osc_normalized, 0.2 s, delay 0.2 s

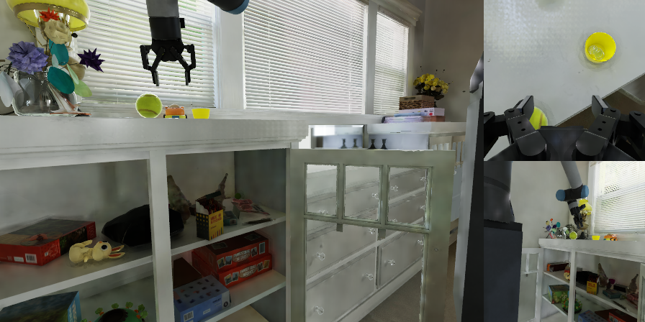R 706 60 490, 23 -29 -93, -73 -69 3, 72. Camera 120 539 349, 59 -80 -11, -81 -59 -2

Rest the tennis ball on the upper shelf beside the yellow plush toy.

[-0.018, 0.105, -0.023, -0.065, -0.054, -0.023, -1.00]
